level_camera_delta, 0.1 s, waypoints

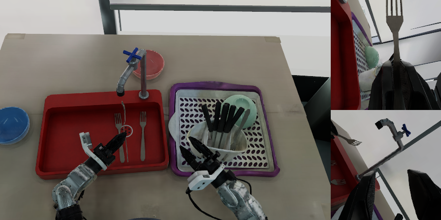R 96 679 315, -69 -17 71, 49 -83 27, 37. L -83 747 371, 64 -7 77, 10 -98 -18, 9. Camera 885, 5 85 53, 100 -6 0

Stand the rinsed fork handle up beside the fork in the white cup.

R477516494515488488501 L500491500503500499491
